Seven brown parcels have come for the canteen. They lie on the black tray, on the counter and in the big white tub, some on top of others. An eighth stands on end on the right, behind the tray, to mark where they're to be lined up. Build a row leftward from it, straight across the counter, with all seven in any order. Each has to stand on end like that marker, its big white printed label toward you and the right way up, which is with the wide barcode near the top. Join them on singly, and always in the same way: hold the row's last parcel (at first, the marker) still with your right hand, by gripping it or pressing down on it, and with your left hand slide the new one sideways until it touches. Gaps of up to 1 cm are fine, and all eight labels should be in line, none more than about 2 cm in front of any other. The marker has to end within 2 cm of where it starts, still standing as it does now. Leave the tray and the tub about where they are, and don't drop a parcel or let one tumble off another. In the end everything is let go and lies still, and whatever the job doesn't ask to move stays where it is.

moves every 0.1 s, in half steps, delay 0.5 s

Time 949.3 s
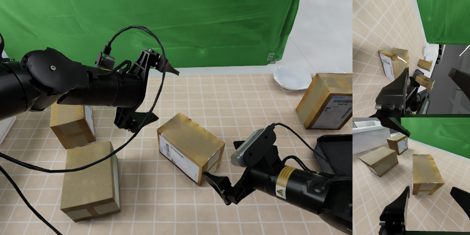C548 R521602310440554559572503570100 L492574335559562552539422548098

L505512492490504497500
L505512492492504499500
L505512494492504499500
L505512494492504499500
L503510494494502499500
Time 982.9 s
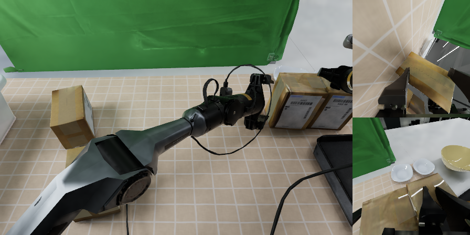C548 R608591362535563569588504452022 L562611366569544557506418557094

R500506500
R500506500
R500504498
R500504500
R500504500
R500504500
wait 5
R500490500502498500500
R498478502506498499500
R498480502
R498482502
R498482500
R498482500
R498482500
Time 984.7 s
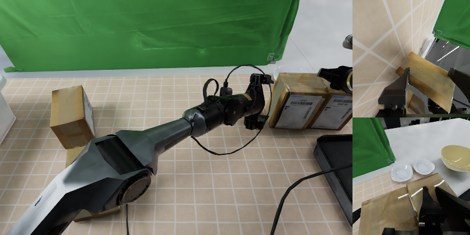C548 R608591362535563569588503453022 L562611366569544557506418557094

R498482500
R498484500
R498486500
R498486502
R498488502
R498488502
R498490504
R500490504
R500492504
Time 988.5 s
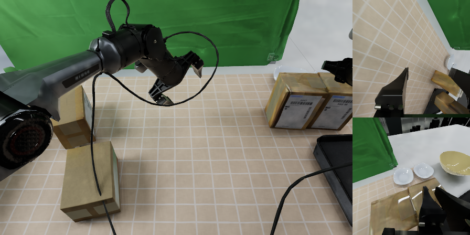C548 R608584362535559572589505454022 L499597366532586540575452545099

L315502454487510535500
L323518455485506531500
L334532458484502529500
L375538467488500521500
L414538475489500517500
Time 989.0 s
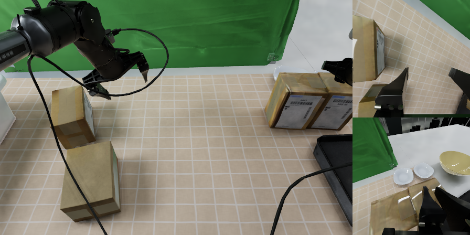C548 R608584362535560572589505454022 L462591362510593535591477534099

L455524486495500508500
L483512491
L495508490
L499508490
L499508490
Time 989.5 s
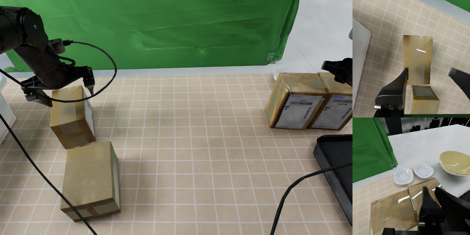C548 R608584362535560572589505454022 L428595356492596528594498534099

L499508490
L499506492
L499502494
hold
hold
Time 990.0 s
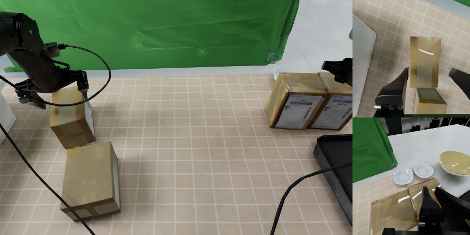C548 R608584362535560572589505454022 L425596356490595528594500534099

hold
hold
hold
hold
hold
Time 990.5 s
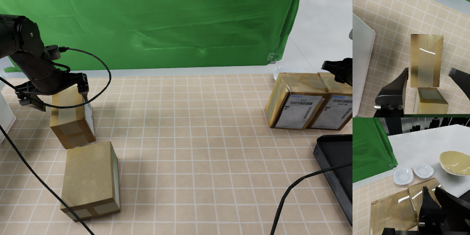C548 R608584362535560572588505454022 L425597355490596527594501533099

L498510500
L498518504
L497528506
L495536512
L495544514
L495546514
L496556518
L494566521
L494568521
L496562518
L497542514500500500463
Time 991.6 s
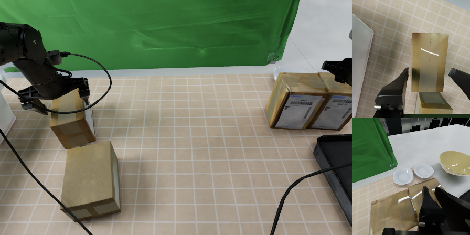C548 R608584362535560572588505454022 L425602355490596527594501533099

L499524510500500500463
L499512506500500500478
L499512506500500500483
L499510506500500500483
L499510506500500500483
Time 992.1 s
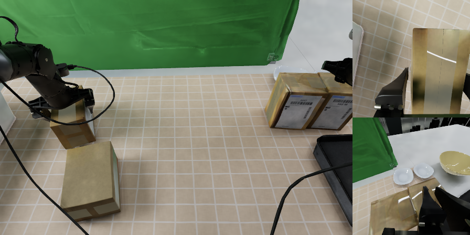C548 R608584362535560572588505454022 L424612358490596526594501533092

L499510506
L499508506
L499494506
L500482504
L491474493500498500490
L485466483498496500490
L452466456498486500490
L426464432498478498490
L413472419502474498490
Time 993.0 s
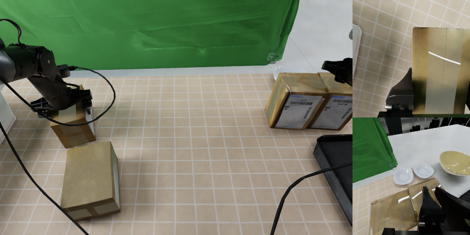C548 R608584362535560572588505454022 L424613359490596526594501533080

L413480419506474499490
L439492445506484501490
L465500467506492501490
L487494487506498501490
L497488494
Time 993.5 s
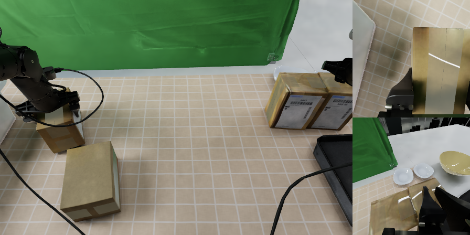C548 R608584362535560572588505454022 L416612354488596524592502539080

L502486496
L502484496
L501484494
L501484494
L502486496
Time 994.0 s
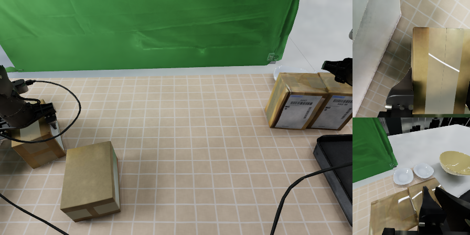C548 R608584362535560572588505454022 L403613343485596523587501549080

L500490498
L500494500
hold
hold
hold
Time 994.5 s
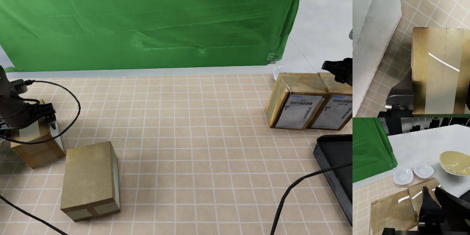C548 R608584362535560572588505454022 L403612343485596524587501549080

R486494505502492500500 L500508500
R473486508506482497500 L500516500
R437484509509454493500 L500524500
R404486508513432491500 L500532502
R390494505515422487500 L500526504500498500507
R388498502517422488500 L500520504
R404512500515436493500 L500518504500498500521
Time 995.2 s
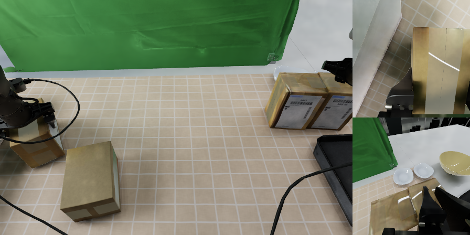C548 R607584362534559573589505455022 L403612343485596525587501549080

R420526499510450501500 L500518504500500498521
R448538499502468504500 L502506500500500498512
R472552500493484507500 L505492494
R488556499488494505500 L509460485
R494554499488498503500 L512430479
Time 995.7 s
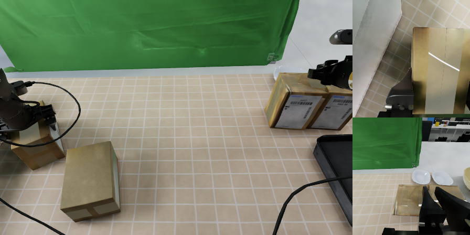C548 R590582363502551586600501497022 L403613343485596525587501549084

R494540499490498503500 L516410475
R494530499494496503500 L518402476
R494522499 L518426480510500505500
R494518499 L517454485521500510500
R494518499 L511488493519500508500
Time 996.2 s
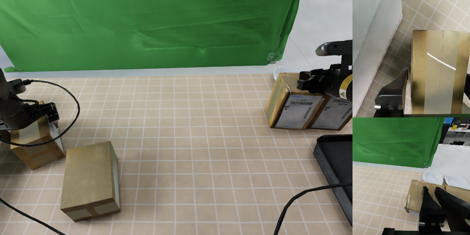C548 R582587363488550586599502513022 L403610342484595526587501549099

R492518499 L502512504512500505500
R494514499 L501514508506500501500
R496510498 L503508506
R498508498 L502504504
R498508498 L504504502
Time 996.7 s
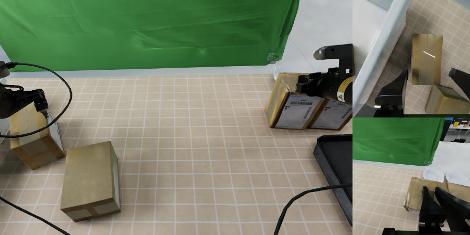C548 R582589363488551585599503513022 L405595337481593531587501550099

R498506498 L504504502
R498506498 L502504502
R498506498 L502502502
R498504498
R498504498
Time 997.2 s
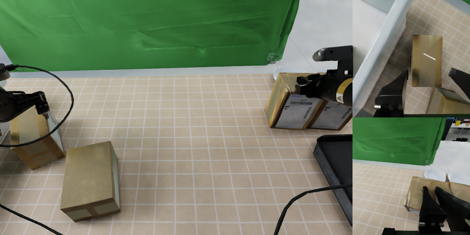C548 R582590363486551585599504514022 L405596337480592534587501550099

R498504498
R500504498
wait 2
L498512504494500499500
L497520506490500495500
L495528508485502491500
L495528510483502489500
L493532509481500488500
L493534509479500488500
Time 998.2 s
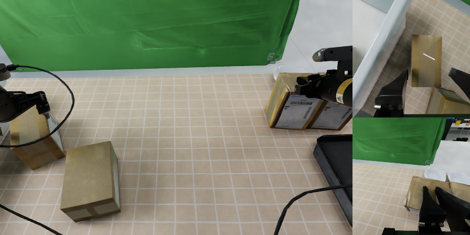C548 R582590363486552585599504514022 L405597338480592534587501550099

L493546511473500484500
L491556515466500481500
L493554513466500481500
L495548508470500482500
L498526504481500488463
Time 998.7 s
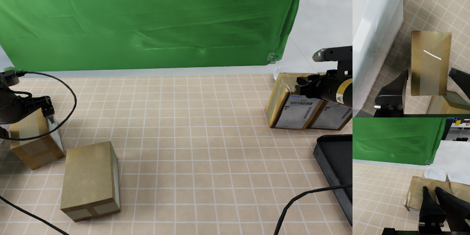C548 R582590363486552585599504514022 L405604340485596524587502549099

L500508502491500493463
L500496500498500496477
L500494498498500496483
L502494498498500496483
L502494500498500496483
